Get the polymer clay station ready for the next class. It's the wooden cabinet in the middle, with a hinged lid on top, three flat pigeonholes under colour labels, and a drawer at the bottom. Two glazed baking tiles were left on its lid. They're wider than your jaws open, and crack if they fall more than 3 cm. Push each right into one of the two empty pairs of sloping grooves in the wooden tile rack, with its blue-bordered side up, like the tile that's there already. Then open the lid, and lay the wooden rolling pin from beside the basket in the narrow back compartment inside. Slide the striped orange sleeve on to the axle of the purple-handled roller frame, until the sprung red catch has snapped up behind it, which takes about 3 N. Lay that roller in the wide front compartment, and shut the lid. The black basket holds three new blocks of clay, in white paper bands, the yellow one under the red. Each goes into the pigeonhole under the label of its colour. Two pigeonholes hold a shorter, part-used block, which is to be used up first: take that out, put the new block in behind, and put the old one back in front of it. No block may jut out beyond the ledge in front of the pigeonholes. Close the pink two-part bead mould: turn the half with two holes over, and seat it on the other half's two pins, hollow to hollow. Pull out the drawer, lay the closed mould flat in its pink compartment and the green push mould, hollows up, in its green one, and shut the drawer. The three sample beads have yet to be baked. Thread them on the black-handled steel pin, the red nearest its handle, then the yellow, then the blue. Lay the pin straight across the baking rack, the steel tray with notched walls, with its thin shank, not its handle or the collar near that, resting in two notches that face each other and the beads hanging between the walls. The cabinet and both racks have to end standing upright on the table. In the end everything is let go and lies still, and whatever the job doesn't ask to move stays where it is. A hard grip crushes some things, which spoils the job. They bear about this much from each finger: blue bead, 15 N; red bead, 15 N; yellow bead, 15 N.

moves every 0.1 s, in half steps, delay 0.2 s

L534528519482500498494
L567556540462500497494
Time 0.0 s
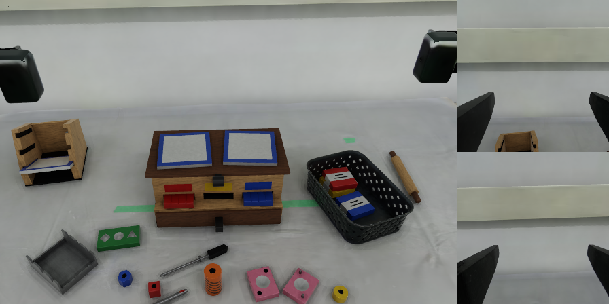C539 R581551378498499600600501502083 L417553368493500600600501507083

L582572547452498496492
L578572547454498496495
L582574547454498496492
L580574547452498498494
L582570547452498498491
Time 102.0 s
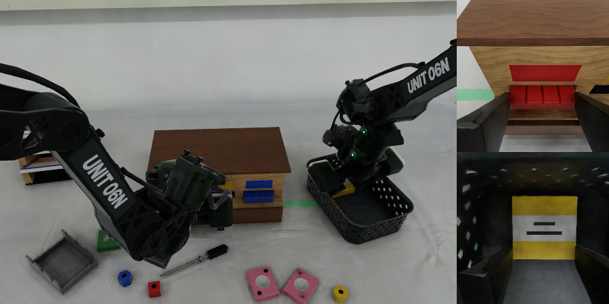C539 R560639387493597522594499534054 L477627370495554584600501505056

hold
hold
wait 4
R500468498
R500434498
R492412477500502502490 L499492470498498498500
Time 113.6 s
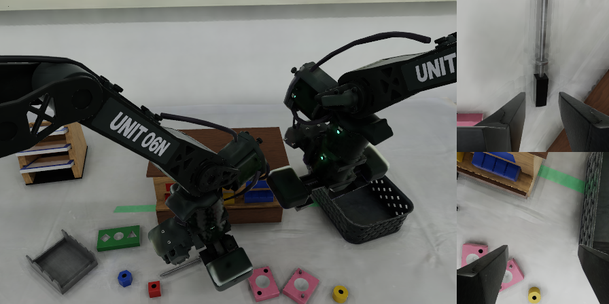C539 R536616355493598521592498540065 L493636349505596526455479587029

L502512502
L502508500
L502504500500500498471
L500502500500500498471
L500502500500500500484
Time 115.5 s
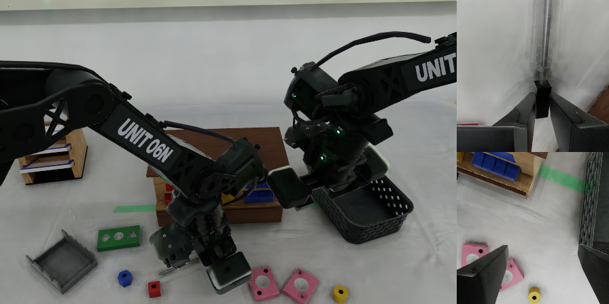C539 R536615355493598521592498540065 L493637349506596526458479588013

L456492472495568512490
L460492478497568510490
L463492483497566508490
L467490485497568506490
L467490487500568504490
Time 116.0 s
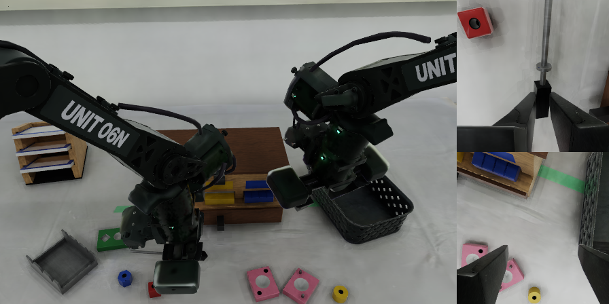C539 R536615355493598521592498540065 L482632342510598516513483598013

L469492489500568504490
L469490491502568502490
L470488493502568498490
L472488496504568496490
L474488498506568497490
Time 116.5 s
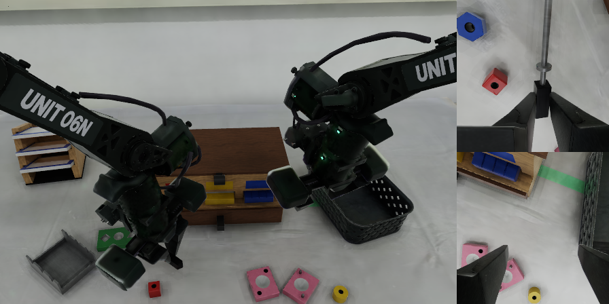C539 R536615355493598521592498540065 L475630339516598507561485578013

L474488500506568495490
L474488500507568493490
L478486504511566491490
L477484506513568489490
R459510484503474506494 L479484508513566487490
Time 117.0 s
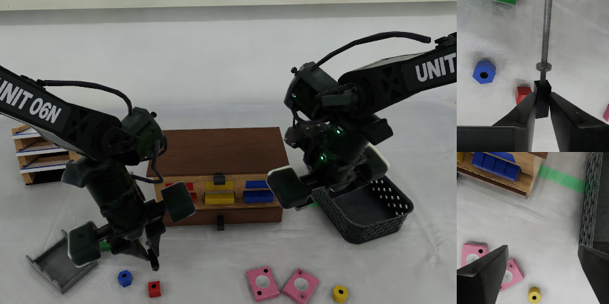C539 R536615355493598521592498540065 L468628338525597497594476524013

R416520469507446513494 L479484510515566487490
R395526459507432517491 L481486510517564485490
R395526457507434517494 L483486513517564485490
R397524459509434517490 L486484517521564484490
R397524459509434517493 L486484517523562484490
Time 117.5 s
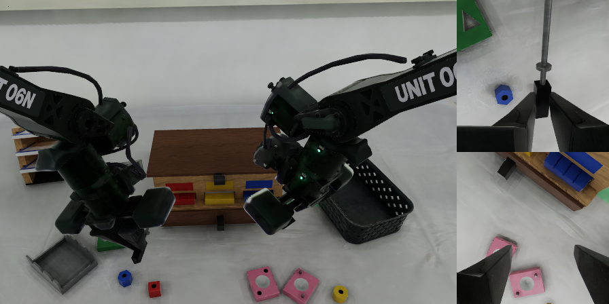C539 R518620349475595518569504572055 L463624340536593492587463468013

R397524459509432517490 L486482519524560482490
R397522459511434517494 L486484521526560480490
R397522459511434517491 L488482523528560480490
R399522459509436517493 L490484525530558480490
R415518467507444513492 L491482529532558481490
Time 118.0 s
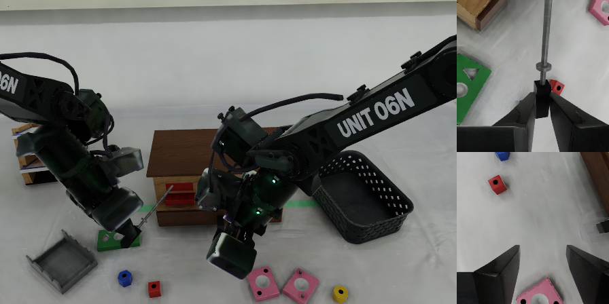C539 R495626339456589506523505597042 L460621344546588489555462426013

R426514472507452513495 L493482530534556479490
R451510482505468508500 L495480536536554479490
R469506485504480504500 L497482538538552479490
R486504495502492502500 L501484540534544483490
R494500497 L505486539529536484490
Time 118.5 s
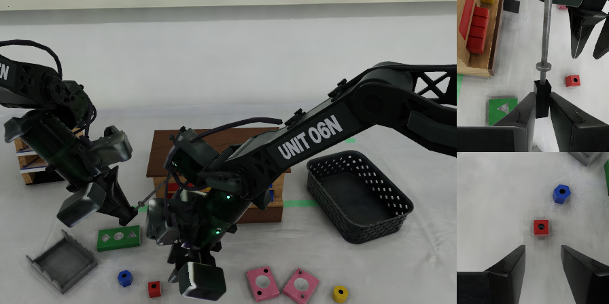C539 R477630332447584490482500598033 L458617352557581488507481402013

L506490529521524490490
L502494518513514493490
L501498510504506496490
L501498506
hold
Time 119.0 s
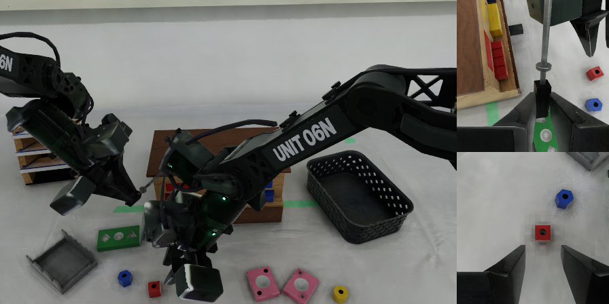C539 R476630332447584490480500598033 L459615359563577489482500402013

hold
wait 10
R482530498
R464558495502502500500
R466552497
R478534498
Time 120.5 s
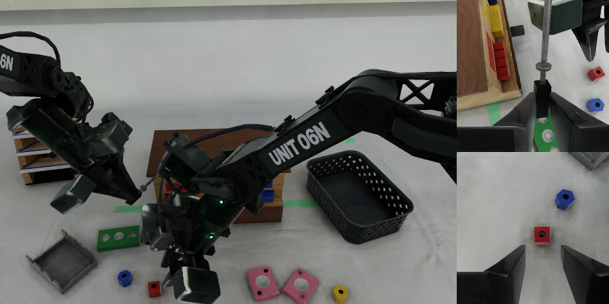C539 R473634332447584490480499598033 L459615360563576489482501402013

R488516501
R492510499
R496506500500500500495
R498504498498500500495
R498500502500502500495
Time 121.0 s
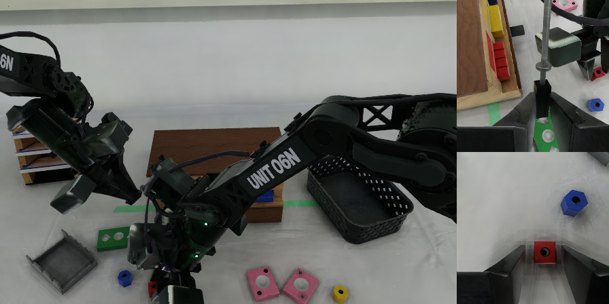C539 R469641331447584491480498598032 L459615360563576489482501402013

R500500500500502500495
R500498500500500500495
R502500500500500500495
R500500500500500500495
R500498500500500500495
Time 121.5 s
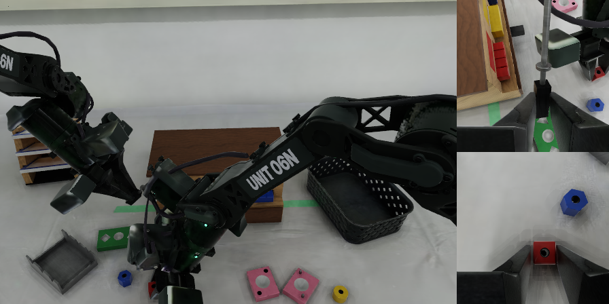C539 R469641331447584491481499598023 L459615360563576489482501402013

R500500500500500500495
hold
hold
hold
R500500500500500500508
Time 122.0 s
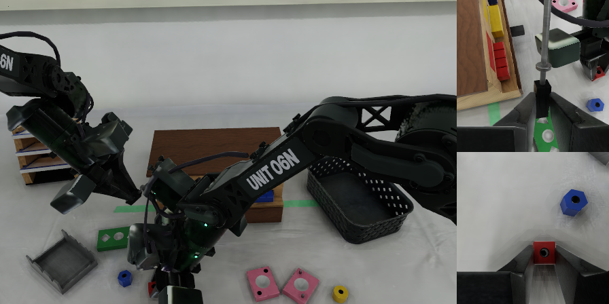C539 R469641331447584491481499598019 L459615360563576489482501402013

hold
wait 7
R516464501501500506500
R532428507501502512500
R546402520504504528500
R553394533507506539500
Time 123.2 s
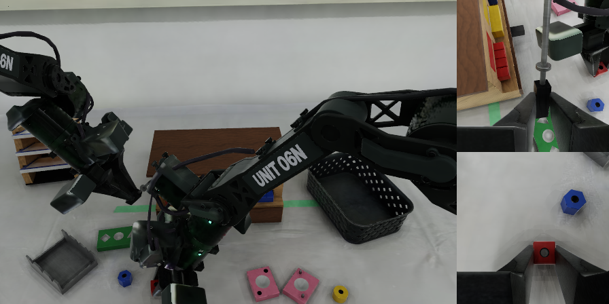C539 R471637331445583491482498598019 L459615360563576489482501402013

R551390543506506543500
R540386546506506543500
R529388557506506545500
R521390562506506545500
R506414567507504541500
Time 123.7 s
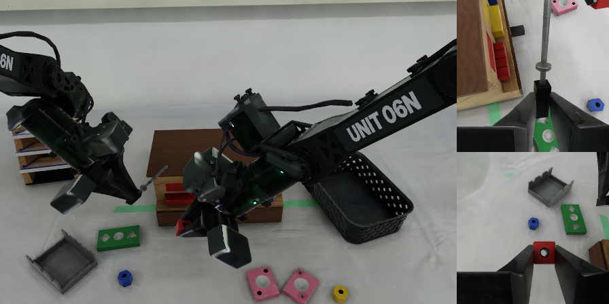C539 R482610341420561498489489599019 L459615360563576489482501402013

R494438568507504539500
R486468551504502526500
R487490533501502516500
R491498515501502506500
R497498506
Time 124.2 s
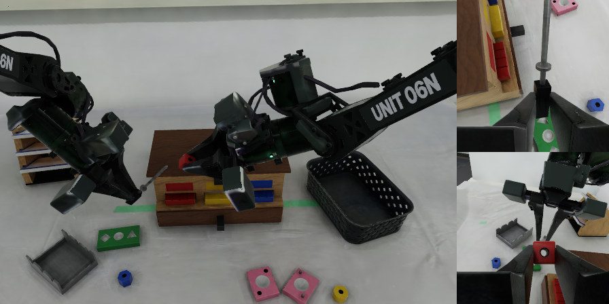C539 R482594356406533504498483598019 L459615360563576489482501402013

hold
hold
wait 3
R494500499
R490496497
R488498499
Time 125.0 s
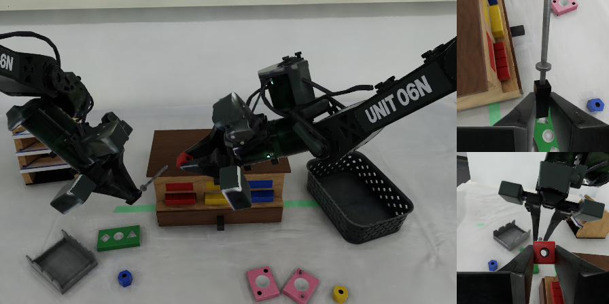C539 R481594357405532504498482598019 L459615360563576489482501402013

R488500499
R488498501500500502500
R490500499
R488498497
R490498499
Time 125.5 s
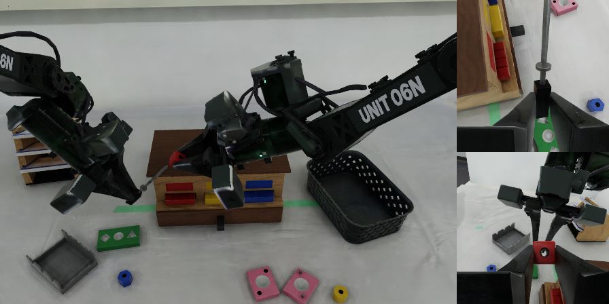C539 R478593357405531504498482598019 L459615360563576489482501402013

R490504499
R492510499
R492510501
R492506501
R494510501
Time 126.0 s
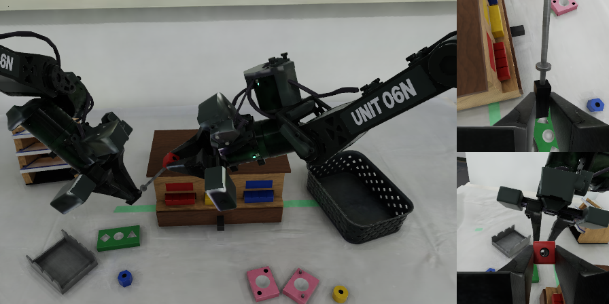C539 R476594357405531504498482598019 L459615360563576489482501402012

R492508501
R492510503
R494510501
R494508501
R492510501
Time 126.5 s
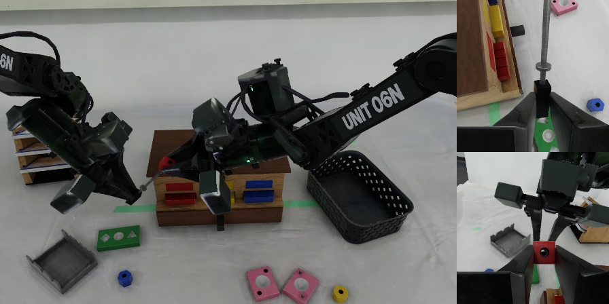C539 R474596357405531504498482598019 L459615360563576489482501402012

R492510503
R492510501
R492510501
R494510503
R492508501
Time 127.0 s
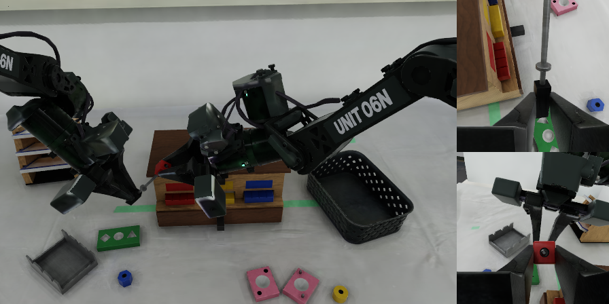C539 R472598357405531504498482598019 L459615360563576489482501402012

R494510501
R494510501
R492510501
R492510501
R494508501
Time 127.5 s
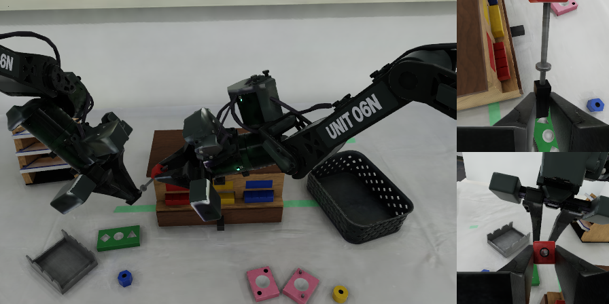C539 R471600358405531504498482598019 L459615360563576489482501402012

R492508501
R492510501
R492512501
R492510501
R494510503
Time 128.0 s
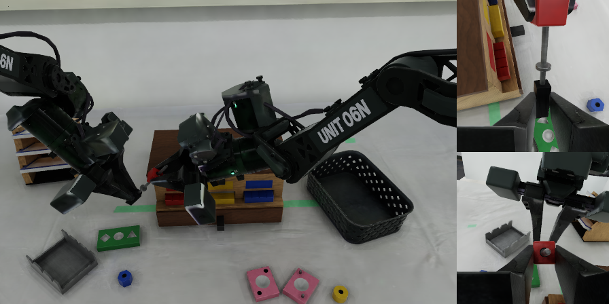C539 R469603358405531504498482598019 L459615360563576489482501402012

R494508501
R494508501
R496506502
R496504502
R498504502
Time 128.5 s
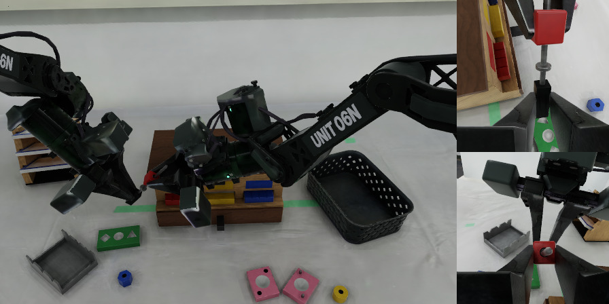C539 R467605358405531504498482598019 L459615360563576489482501402012

hold
hold
hold
hold
R502500500502502502517
R502500500500500502517
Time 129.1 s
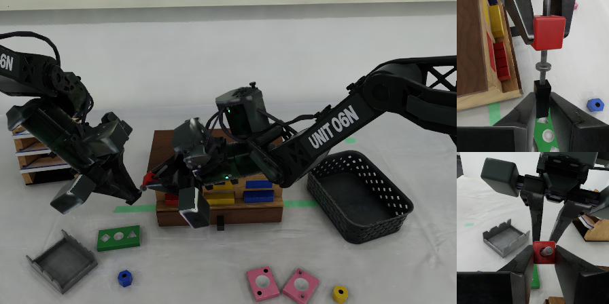C539 R467605358405531504498482598019 L459615360563576489482501402012

R500502498500500500511
hold
hold
hold
hold
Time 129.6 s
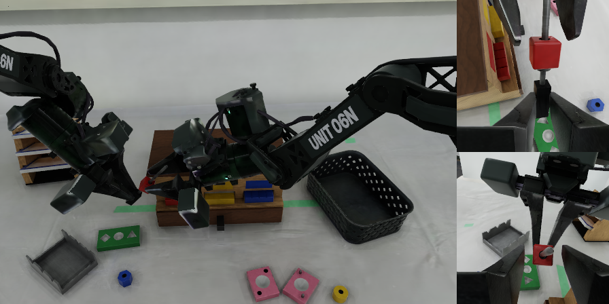C539 R466605358405531504499482598035 L459615360563576489482501402012

R534492497
R567484494500500498500
R596504482495508488500
R603526467492514479500
R608542457488518475500
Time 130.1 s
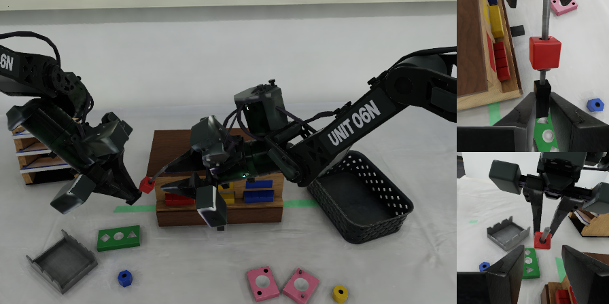C539 R475604357405532505499483598035 L459615360563576489482501402012

R608542457488518475500
R608542457488518473500
R610542457488518473500
R612542458488518473500
R610542457488518473500
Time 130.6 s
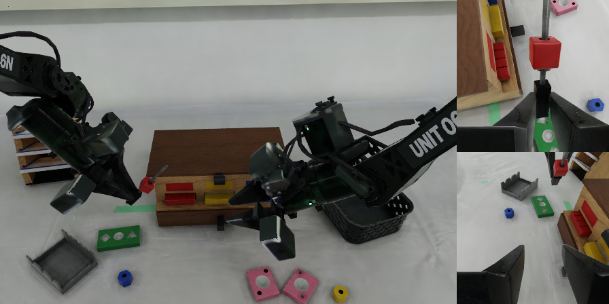C539 R505614345418555514512492599035 L459615360563576489482501402012

R610542457490518473500
R610544455490518473500
R610542457488518473500
R608542455488516473500
R594536462490514475500
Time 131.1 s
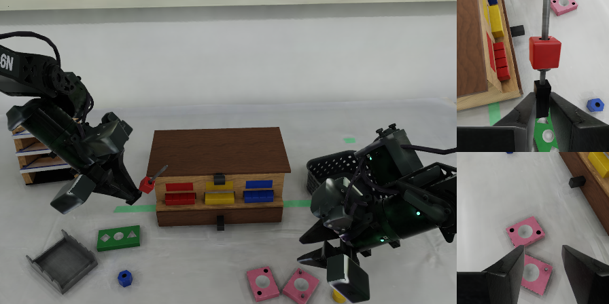C539 R533624334435574520526497596035 L459615360563576489482501402012

R579530469492512479500
R552518480495508488500
R533512487497506492500
R515506493
R506504497
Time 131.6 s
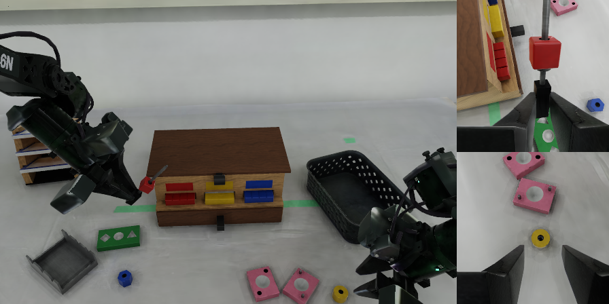C539 R550630328449583520534499594035 L459615360563576489482501402012

hold
hold
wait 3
R481528508
R462554517500498500500
R467548515
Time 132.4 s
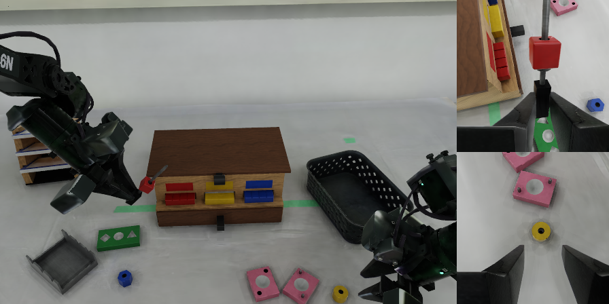C539 R550633327450585519534499594035 L459615360563576489482501402012

R479534510
R488520505
R492510505
R498504502500500500495
R500502502500500500495
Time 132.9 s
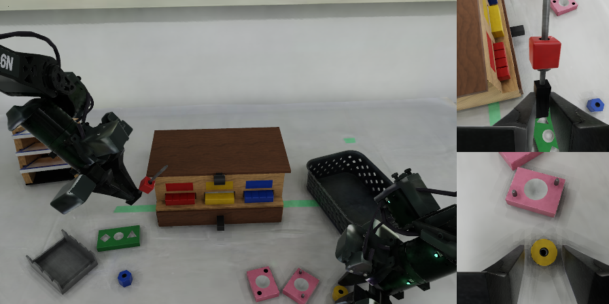C539 R545641329450584519534499594035 L459615360563576489482501402012

R500500502500500500495
R500500500500500500495
R498500500500500500495
R500500502502500500495
R500500500500500500495
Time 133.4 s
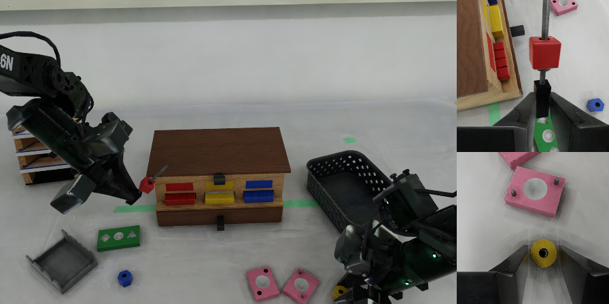C539 R544641330450584519534499594027 L459615360563576489482501402012

R500500500500500500495
hold
hold
hold
hold
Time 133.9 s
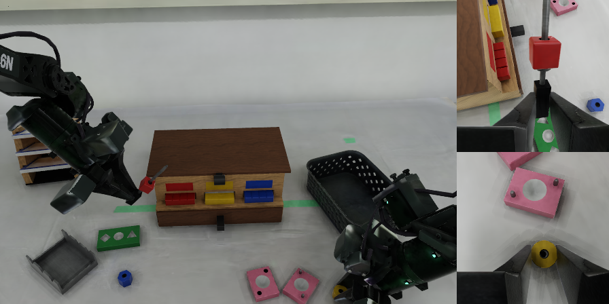C539 R544641330450584519534498594022 L459615360563576489482501402012

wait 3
R481468506501500506500
R467436513503500510500
R433424526504498520500
R409428536506496529500
R396430543507496533500
R398430543507498533500
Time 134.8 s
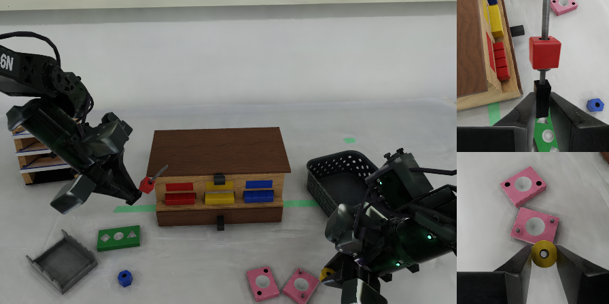C539 R535630333442579520533500594022 L459615360563576489482501402012

R400430540507498533500
R398430539507498533500
R398428541507496533500
R400430542507496531500
R400428540507498531500
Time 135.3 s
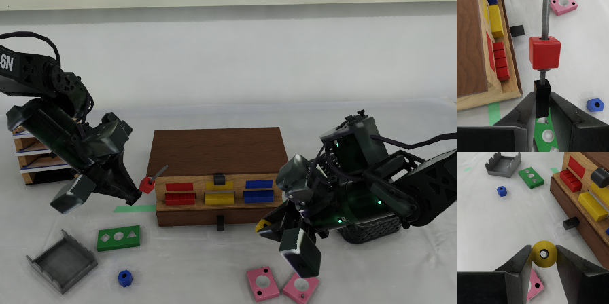C539 R510614344422559523531503595022 L459615360563576489482501402012

R400430540507498531500
R415440533506498529500
R429450530506498523500
R452468518503498514500
R469478513501498510500
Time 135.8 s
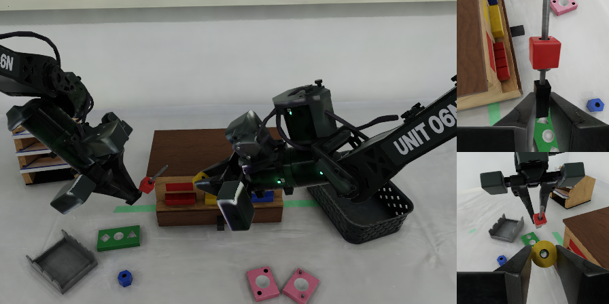C539 R486598353410536525528505596022 L459615360563576489482501402012

R487488507
R494494501
hold
hold
hold
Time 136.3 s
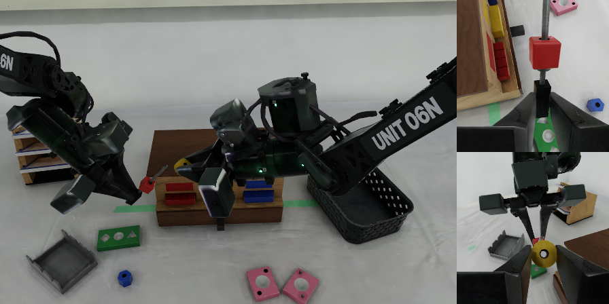C539 R481594356408530524527506596022 L459615360563576489482501402012

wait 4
R496498500
R492496501
R488494503
R492496505
R492500503
R490500501
R490498505
R492498505
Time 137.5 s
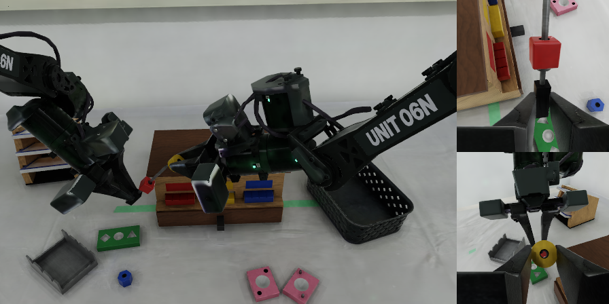C539 R478593356408530524526506596022 L459615360563576489482501402012

R492500503
R492508503
R492512501
R494508501
R494508501
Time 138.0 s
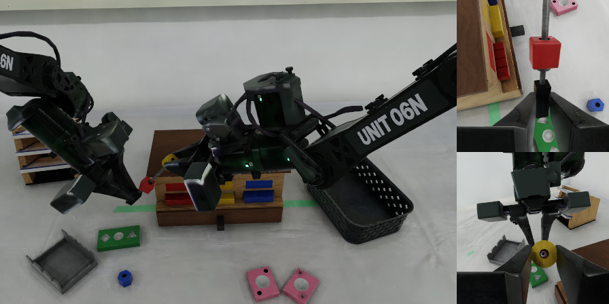C539 R476594357408530524527506596022 L459615360563576489482501402012

R492508501
R494510503
R494508501
R494508503
R492508501
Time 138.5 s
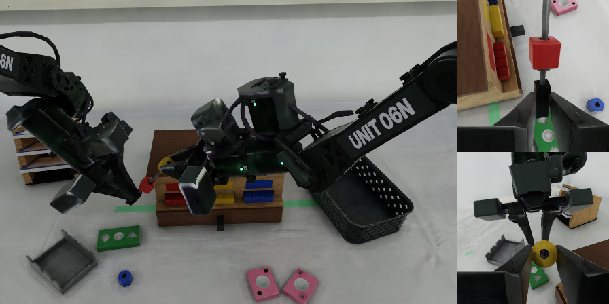C539 R474596357408530524527506596022 L459615360563576489482501402012

R492506503
R494508501
R492508501
R492510503
R492510501
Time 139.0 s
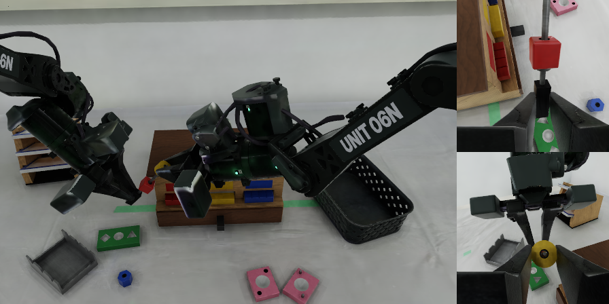C539 R472598357408530524527506596022 L459615360563576489482501402012

R492508501
R494508501
R494510503
R492510501
R494508501
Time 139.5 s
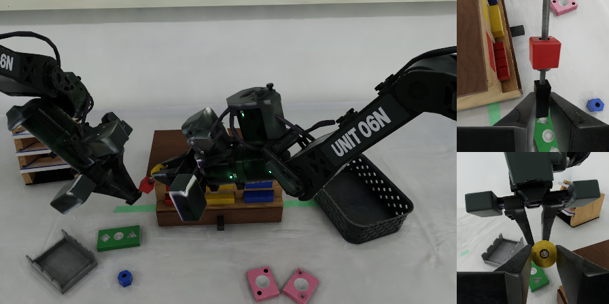C539 R471600358408530524527506596022 L459615360563576489482501402012

R494508501
R492506503
R494508501
R496504500
R498504502
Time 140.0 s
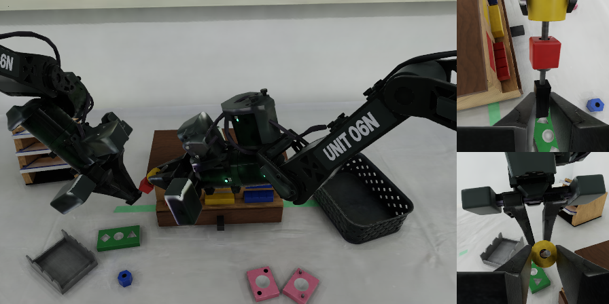C539 R469602358408530524527506596022 L459615360563576489482501402012

R498504502
hold
hold
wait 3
R502500500500500500513
R500500500500500500513
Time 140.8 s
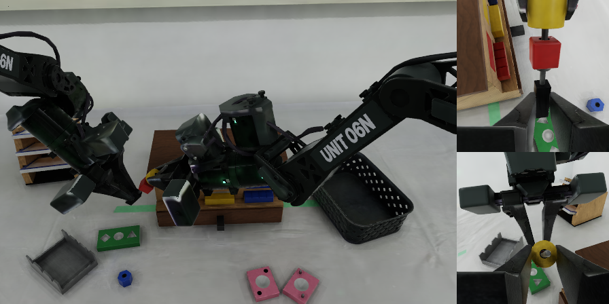C539 R469602358408530524527506596022 L459615360563576489482501402012

R500502502498500500509
hold
hold
hold
hold
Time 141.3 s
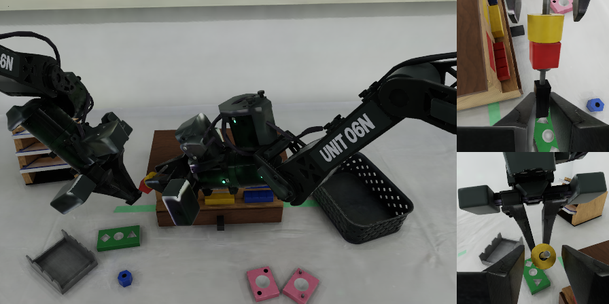C539 R468603358408531524527507596035 L459615360563576489482501402012

R531492491
R560484483500500498500
R548518458494508481500
R520550435489514465500
R484578428484520452500
R461582436482522450500
R447582443482524450500
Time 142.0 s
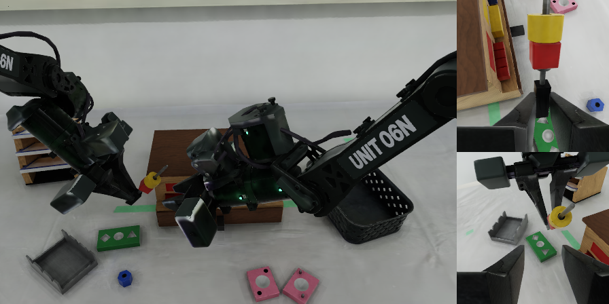C539 R476608348416546527534507594035 L459615360563576489482501402012

R444582449484524450500
R449568457488518457500
R459554464489514465500
R474536476492510477500
R485524483495506486500
